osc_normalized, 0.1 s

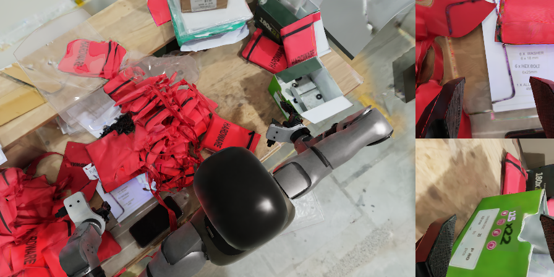R 183 -285 99, 89 -13 -43, 34 -45 83, 64. L 210 323 110, 50 0 -87, 1 -100 0, 50. Camera 24 53 876, 25 -13 -96, -52 -86 -2

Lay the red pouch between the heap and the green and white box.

[-0.057, 0.043, -0.030, -0.065, -0.017, 0.088, -0.71, 0.000, 0.000, 0.000, 0.000, 0.000, 0.000, -0.23]
